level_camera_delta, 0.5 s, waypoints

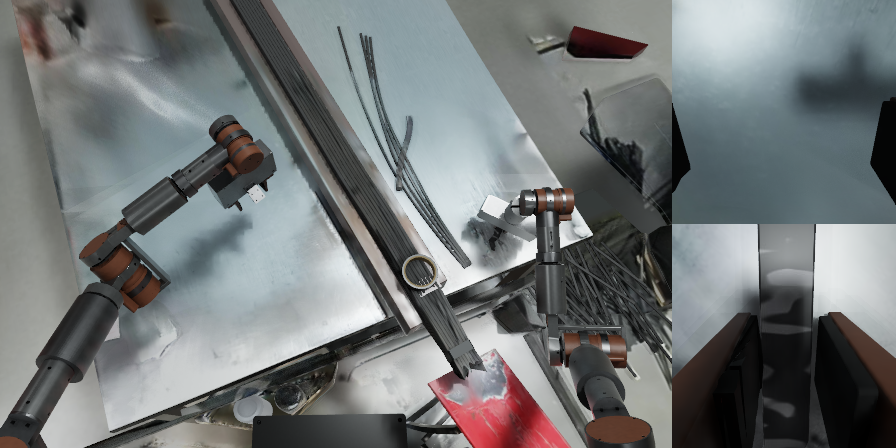R 424 1300 516, 11 97 20, 87 0 -49, 18. L -207 1117 521, 1 100 0, -76 1 -66, 66. Camera 1315, -1 93 37, 100 1 0

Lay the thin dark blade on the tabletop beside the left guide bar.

R353390478499448500495 L500500500500500500499
